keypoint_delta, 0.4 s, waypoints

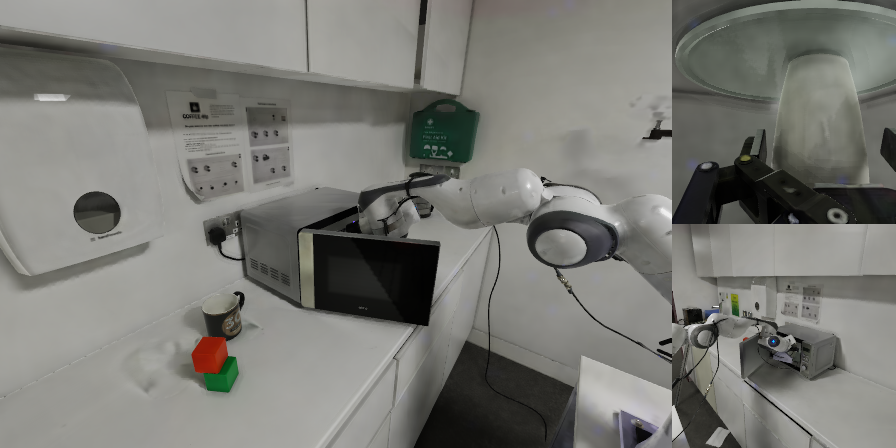R -48 432 908, -85 48 23, -26 0 -96, 87. Camera 549, 0 36 93, 100 0 0

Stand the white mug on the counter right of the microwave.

R501500502503500506498500498
